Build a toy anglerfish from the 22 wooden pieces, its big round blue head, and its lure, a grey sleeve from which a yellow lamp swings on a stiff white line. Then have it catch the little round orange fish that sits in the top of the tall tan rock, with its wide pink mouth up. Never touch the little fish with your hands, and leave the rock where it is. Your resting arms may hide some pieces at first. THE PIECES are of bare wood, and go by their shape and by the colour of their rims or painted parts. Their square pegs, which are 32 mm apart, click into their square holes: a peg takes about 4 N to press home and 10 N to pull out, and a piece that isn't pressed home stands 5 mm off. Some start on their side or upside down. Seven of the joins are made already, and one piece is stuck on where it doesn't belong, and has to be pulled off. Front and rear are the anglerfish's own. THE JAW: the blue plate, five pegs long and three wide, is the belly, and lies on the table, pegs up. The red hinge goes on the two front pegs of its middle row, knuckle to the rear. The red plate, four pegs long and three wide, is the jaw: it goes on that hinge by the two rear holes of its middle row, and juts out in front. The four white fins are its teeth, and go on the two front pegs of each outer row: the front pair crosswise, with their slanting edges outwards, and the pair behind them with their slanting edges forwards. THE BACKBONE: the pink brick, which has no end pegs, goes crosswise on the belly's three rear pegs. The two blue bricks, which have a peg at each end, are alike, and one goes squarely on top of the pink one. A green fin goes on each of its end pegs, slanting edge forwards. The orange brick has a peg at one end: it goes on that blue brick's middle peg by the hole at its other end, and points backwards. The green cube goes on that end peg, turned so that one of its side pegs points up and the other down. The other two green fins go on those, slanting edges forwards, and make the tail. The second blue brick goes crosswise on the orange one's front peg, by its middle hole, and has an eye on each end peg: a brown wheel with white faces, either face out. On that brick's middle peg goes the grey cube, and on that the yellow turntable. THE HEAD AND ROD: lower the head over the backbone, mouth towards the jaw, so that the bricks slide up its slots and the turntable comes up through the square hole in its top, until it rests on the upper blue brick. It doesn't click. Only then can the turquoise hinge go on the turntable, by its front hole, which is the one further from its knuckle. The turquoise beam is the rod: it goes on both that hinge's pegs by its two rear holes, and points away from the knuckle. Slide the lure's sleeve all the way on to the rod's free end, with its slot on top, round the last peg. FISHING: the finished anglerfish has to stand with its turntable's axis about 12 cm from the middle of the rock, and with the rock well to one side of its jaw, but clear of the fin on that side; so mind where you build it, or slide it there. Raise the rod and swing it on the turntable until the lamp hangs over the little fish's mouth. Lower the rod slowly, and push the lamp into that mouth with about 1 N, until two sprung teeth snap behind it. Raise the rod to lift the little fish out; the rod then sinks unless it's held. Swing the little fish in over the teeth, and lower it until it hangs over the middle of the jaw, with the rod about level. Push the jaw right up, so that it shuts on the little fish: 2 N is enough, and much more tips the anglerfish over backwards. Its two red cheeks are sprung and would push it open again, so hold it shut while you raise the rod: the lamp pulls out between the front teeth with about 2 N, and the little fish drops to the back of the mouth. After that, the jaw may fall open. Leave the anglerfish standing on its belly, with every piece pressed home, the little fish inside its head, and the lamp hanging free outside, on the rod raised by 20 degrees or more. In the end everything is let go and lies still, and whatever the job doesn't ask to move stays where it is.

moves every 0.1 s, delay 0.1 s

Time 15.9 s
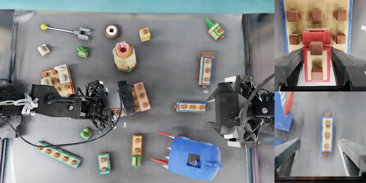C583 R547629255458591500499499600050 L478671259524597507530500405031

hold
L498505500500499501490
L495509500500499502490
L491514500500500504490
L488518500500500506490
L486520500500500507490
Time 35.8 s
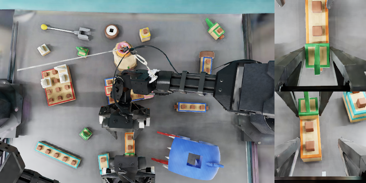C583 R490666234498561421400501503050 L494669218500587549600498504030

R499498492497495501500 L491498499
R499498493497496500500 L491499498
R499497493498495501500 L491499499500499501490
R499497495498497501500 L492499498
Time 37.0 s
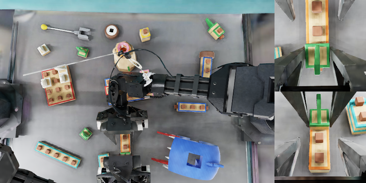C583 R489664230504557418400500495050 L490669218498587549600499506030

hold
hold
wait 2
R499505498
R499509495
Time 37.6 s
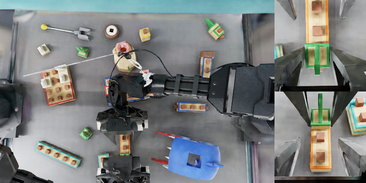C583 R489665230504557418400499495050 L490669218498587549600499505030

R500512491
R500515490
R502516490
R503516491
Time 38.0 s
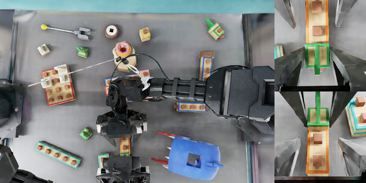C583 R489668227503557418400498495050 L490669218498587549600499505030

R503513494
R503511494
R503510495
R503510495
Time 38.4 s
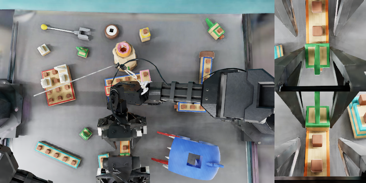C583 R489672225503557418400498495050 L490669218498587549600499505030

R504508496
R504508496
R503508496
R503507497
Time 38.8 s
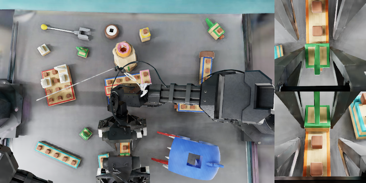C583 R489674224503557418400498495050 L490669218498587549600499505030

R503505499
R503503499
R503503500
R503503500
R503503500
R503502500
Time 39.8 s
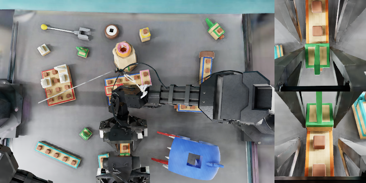C583 R490676223504557418400499495050 L490669218498587549600499505030

R500499500500500500460
R500499500500500500464
R500500501500500500469
R500500501500500500469
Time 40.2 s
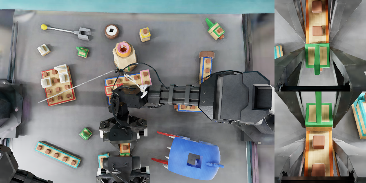C583 R490676223504557418400499495031 L490669218499587549600499505030

R500500500500500500469
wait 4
R501506501501500499490
R503512502502500498490
R504517503503501498490 L500499500
R505523504504501497490 L501497500
R505524506504501497490 L502493501500500498490
R506527506505501496490 L503490501
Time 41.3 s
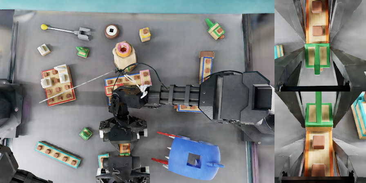C583 R489676223503557418400499496031 L490669218498587549600499505030

R506527506505501496490 L504486501
R506527506505501497490 L504483502500500497490
R507526506505500497490 L505480502500499496490
R507526506505500496490 L506477502500499496490
R507527507505500496490 L507474502500500495490
R508527507505500496490 L507472501500499495490
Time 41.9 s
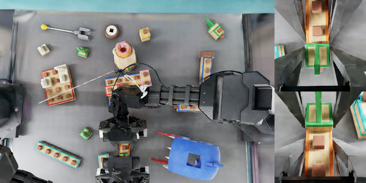C583 R489676223502557418400499496031 L489669218498587549600500505030

R508527506505500496490 L507471502500499496490
R508526506505500496490 L506469501500499496490
R509525506505499496490 L507468501499500495490
R508523505504499496490 L505481501499500497490
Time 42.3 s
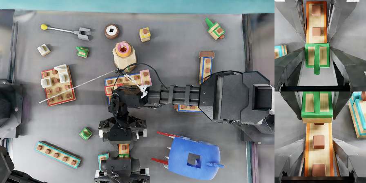C583 R488676223502558418400498497031 L490663218499587549600498505030

R507517504503499497490 L501493500
R506514503502499497490 L501495500500500501490
R506512503502499498490 L501496500
R506510502501499498490 L501497499
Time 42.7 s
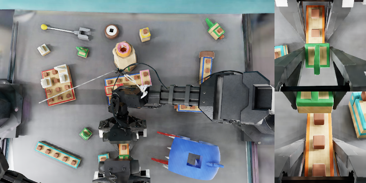C583 R488676223502558418400498497031 L490660218500587550600497506030

R505507502 L501498499
R504504501500499498490 L501498499
R503501501 L501498498499500501490
R503499500499498499490 L501497498
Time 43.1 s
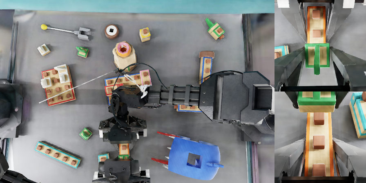C583 R489676223502558418400499496031 L489659218499587550600498506030

R502500500 L501498499
R500499501
hold
hold
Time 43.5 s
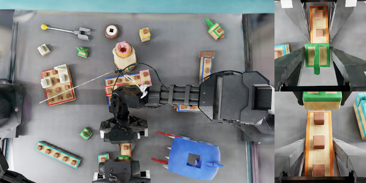C583 R490676223505557418400500494031 L490659218499587549600498506030

R498500501
R498500501
R498500501
R498500501
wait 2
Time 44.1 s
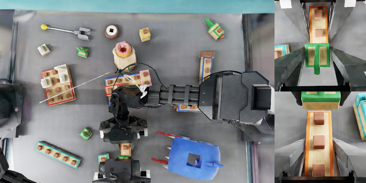C583 R490676223505557418400500494031 L490659218498587549600499506030

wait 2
R500500501500501500517
R500500501500501500517
R500500501500501500515
hold
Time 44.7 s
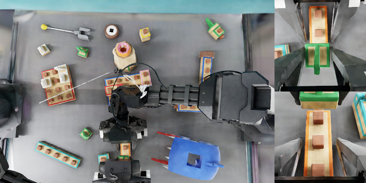C583 R490676223504557418400499495045 L490659218498587549600499506030

hold
hold
hold
R500487505 L500496500
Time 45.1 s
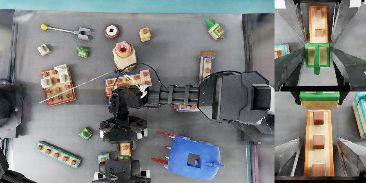C583 R490676223504557418400500495047 L490659218498587549600499506030

R500476509 L500491499
R500465515502503500500 L500485500499500498490
R500458519504506499500 L500481501499500496490
R500469515503505499500 L500483501499500496490
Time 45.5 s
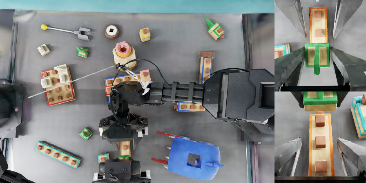C583 R490670225503558418400502498047 L490656218499587549600498506030

R504475520505508497500 L499481503500499495490
R508478525508513494500 L498478504501499494490
R509475532510517493500 L498471504501499491490
R510477536510519493500 L498468504500499490490
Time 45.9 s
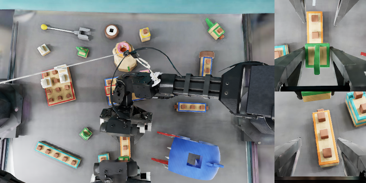C583 R492662233498563422401509511047 L490650219504587549599492506030

R512480536510518493500 L498466503500500490490
R513482535510518493500 L497466503500500490490
R517483534510518493500 L497466504501500490490
R519485533511518492500 L497466503501499490490
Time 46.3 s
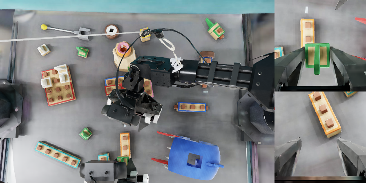C583 R495656243489571431407516532047 L491639221513587548598481508030

R523488531511518492500 L498467504501499490490
R526490530511518492500 L497467505501499490490
R529494527510517492500 L497468508501500490490
R531496526510518492500 L497468509501500490490
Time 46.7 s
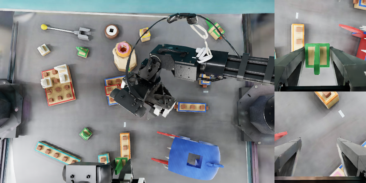C583 R504651255483582445421522557047 L491626223524584549594468509030

R533499524511518492500 L498472514500500490490
R534500521511517492500 L498475519500499490490
R535501520511517492500 L499483525501499490490
R536502520510518491500 L500490532501499490490
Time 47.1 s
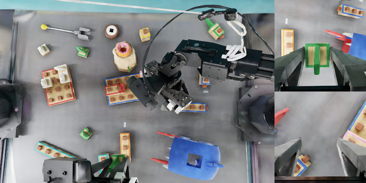C583 R515650262481589458436522574047 L490617226533581549590458509030

R537503517511518491500 L501495536501499490490
R537504514511518491500 L501497536501498490490
R537507507511517491500 L501493533501499491490
R536510501510516491500 L500490529502499491490
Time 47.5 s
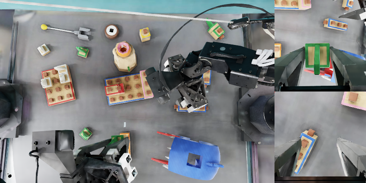C583 R530650268484595475462518591047 L490612239543575550583445511030

R533513489510515491500 L501487524502499492490
R528514481510514491500 L503488519501499493490
R517511484508508493500 L503494512501500496490
R513512486507506494500 L506502507501500497490
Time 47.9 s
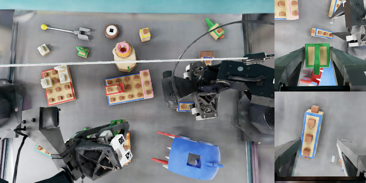C583 R541653265491599488485510598047 L490606247550570551577437512030

R512514489506507494500 L508508504501500498490
R512515488506507495500 L508510504501500498490
R508512491505504496500 L507511504
R504512495504502497500 L506513502
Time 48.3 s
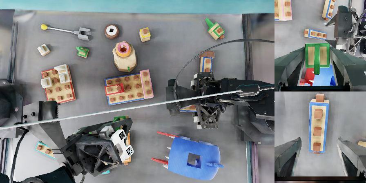C583 R546657261496600495497505600047 L492605248553568551574433513030

R502513498503501497500 L506513502
R501514499503501497500 L506515501
R501514499503500497500 L505515501
R500514498503500497500 L505514500
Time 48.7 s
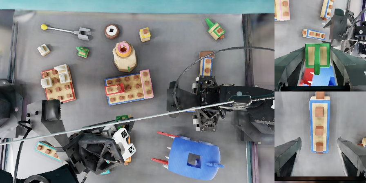C583 R547659260498600498502502600047 L493606248554568551573433513030

R500514499502500497500 L505514501
R501514499502499497500 L505514501
R500510500502499498500 L505512501
R500508499 L504512501
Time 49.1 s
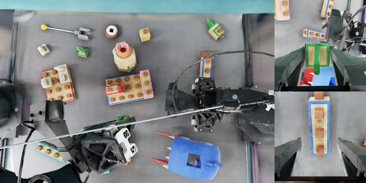C583 R547662259499600499505501600047 L494607248554568551573433513030

R500506499501498499500 L503511501
R500506499501497498500 L503511501
R500505500501497498500 L503511501
R500505500501497498500 L502509500
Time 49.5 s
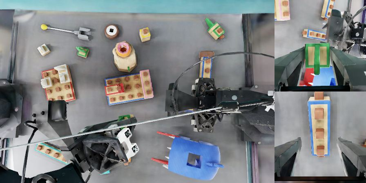C583 R548663259499600500505500600047 L494608249553568551573433512030

R499504500 L501505501
R499502500 L500503500
hold
hold
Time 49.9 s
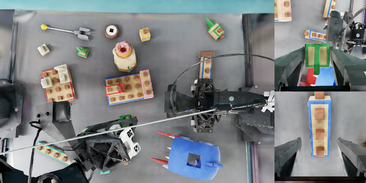C583 R548664259501600500504500600047 L494610249552568551574434512030

hold
hold
R498502500
R498504499501500500500
R498506499
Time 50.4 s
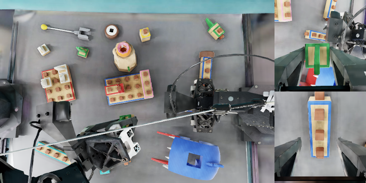C583 R548664259501600500503500600047 L494610249552568551574434512030

R499506499
R500507500
R502507500
R503508500
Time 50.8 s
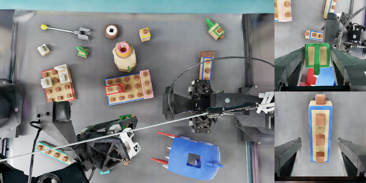C583 R547666259500600501502499600047 L494610249552568551574434512030

R503508500
R503510500
R503512500
R503513500
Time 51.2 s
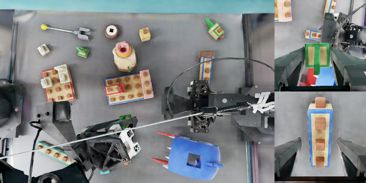C583 R546669259500600501502499600047 L494610249552568551574434512030

R503513500
R504512500
R504511500
R504509500
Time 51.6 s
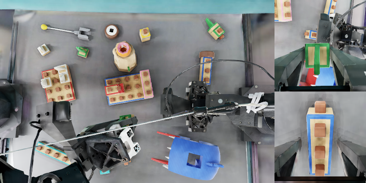C583 R546672259500600501502499600047 L494610249552568551574434512030

R504509500
R504509500
R505509500
R505506500
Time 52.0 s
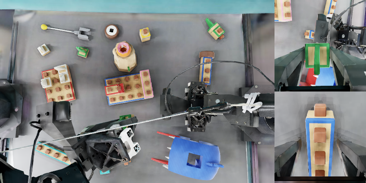C583 R546675259500600501502499600047 L494610249552568551574434512030

R505503500
R504502500
R504502500
R504502500
R504502500
R504501500
